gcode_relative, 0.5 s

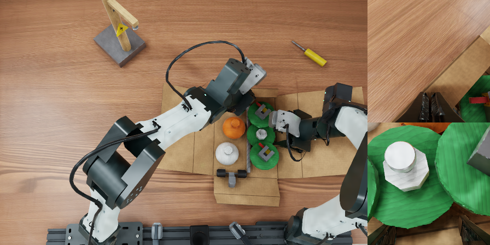R 272 -225 18, 12 59 -80, 98 -18 2, 57. L 385 -135 79, 45 -53 -71, -76 -65 1, 0. Camera 20 2 890, 32 4 -95, -1 -100 -5

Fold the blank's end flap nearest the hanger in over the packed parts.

T1 G91 G1 X-0.6 Y-0.8 Z0.0 A0.0 B0.2 C-0.3 S57.3
T2 G91 G1 X-10.0 Y3.5 Z-5.2 A0.5 B0.2 C0.0 S0.0
